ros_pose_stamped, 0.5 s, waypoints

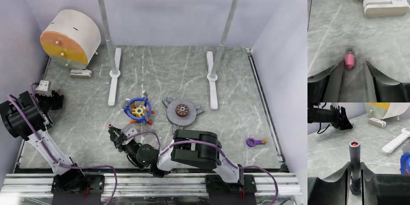R 188 175 111, 70 70 13, 71 -71 -1, 16. L 409 472 19, 95 -14 -27, -14 -99 2, 40. Camera -175 42 954, 51 -4 -86, -1 -100 4
right_pose: {position: {x: 0.1878, y: 0.1751, z: 0.1105}, orientation: {x: -0.611, y: -0.249, z: -0.693, w: 0.290}}
right_gripper: {position: 0.0157}
left_pose: {position: {x: 0.4092, y: 0.4716, z: 0.0195}, orientation: {x: 0.797, y: -0.050, z: 0.600, w: 0.052}}
left_gripper: {position: 0.0403}

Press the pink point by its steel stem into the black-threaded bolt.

right_pose: {position: {x: 0.1879, y: 0.1752, z: 0.1106}, orientation: {x: -0.612, y: -0.249, z: -0.693, w: 0.290}}
right_gripper: {position: 0.0000}
left_pose: {position: {x: 0.4188, y: 0.4783, z: 0.0171}, orientation: {x: 0.797, y: -0.044, z: 0.601, w: 0.041}}
left_gripper: {position: 0.0260}
